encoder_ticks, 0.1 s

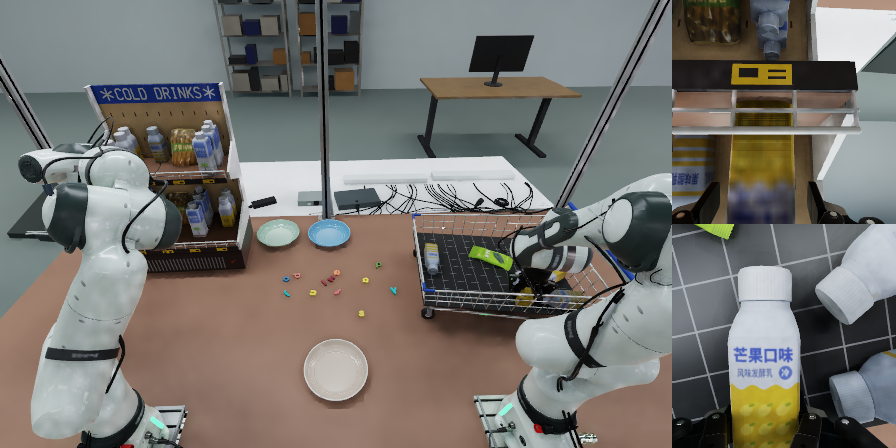R joints -13 -18 -7 -164 -5 148 4, 328 -644 127, 0 -1 -100, -34 -94 1, 46. L joints 116 -35 -82 -115 -112 137 -89, 709 739 486, 92 2 -39, -2 100 1, 73. Camera -361 8 996, 79 -3 -61, -4 -100 0
1898,1847,1966,178,1997,3729,2091,46,3369,1646,1114,744,768,3603,1030,73

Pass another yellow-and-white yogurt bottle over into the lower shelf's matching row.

1900,1821,1965,188,2004,3693,2091,6,3301,1643,1189,701,792,3590,1019,73
